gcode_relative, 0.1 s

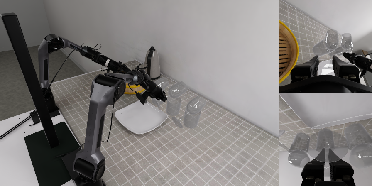R 496 -142 120, 66 -11 -74, 19 98 2, 8. L 457 128 171, 60 -70 -39, -25 -62 74, 31. Camera -98 -715 684, 50 67 -54, 80 -60 1

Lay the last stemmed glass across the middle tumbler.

T1 G91 G1 X0.0 Y0.0 Z0.0 A0.1 B0.1 C0.1 S1.8
T2 G91 G1 X0.0 Y0.0 Z0.0 A0.0 B0.0 C0.0 S31.7
